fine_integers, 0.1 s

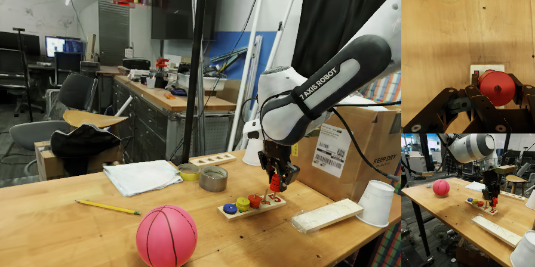R 567 -157 63, 0 -31 -95, -100 3 -1, 36. Camera 143 413 406, 80 -52 -30, -52 -85 10
56741,-15680,6347,20246,-20867,3343,3604

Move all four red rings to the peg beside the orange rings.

56404,-15710,9478,20242,-20731,3208,2483
